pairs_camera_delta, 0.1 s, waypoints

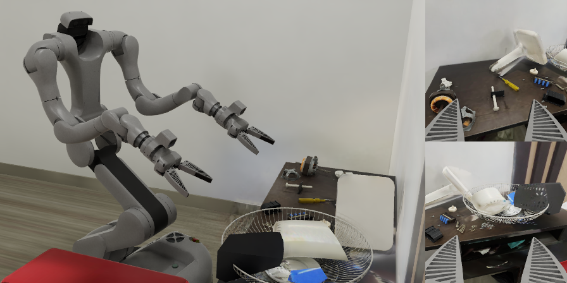R -48 147 1547, 74 58 -33, -56 28 -78, 119. L 207 20 1893, 74 58 -33, -57 30 -76, 119. Base. Camera 820, 0 -94 -34

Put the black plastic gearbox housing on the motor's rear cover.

R: position x=+0 y=+0 z=+0 rotation rx=+0.0 ry=+0.0 rz=-0.1 | L: position x=+0 y=-1 z=+0 rotation rx=+0.0 ry=+0.0 rz=+0.0 | base forward=+15 left=-1 turn_left=-1.1
